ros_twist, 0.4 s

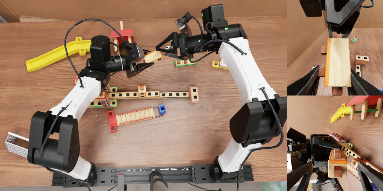R 411 -43 263, 10 89 -45, 27 -46 -84, 72. L 401 8 227, 27 -93 -23, -96 -25 -14, 43. Camera 27 32 872, 34 0 -94, -2 -100 -1

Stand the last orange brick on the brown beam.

right_twist: {linear: {x: 0.005, y: 0.042, z: -0.022}, angular: {x: 0.01, y: 0.00, z: 0.00}}
right_gripper: {position: 0.073}
left_twist: {linear: {x: 0.000, y: 0.000, z: 0.000}, angular: {x: 0.00, y: 0.00, z: 0.00}}
left_gripper: {position: 0.000}
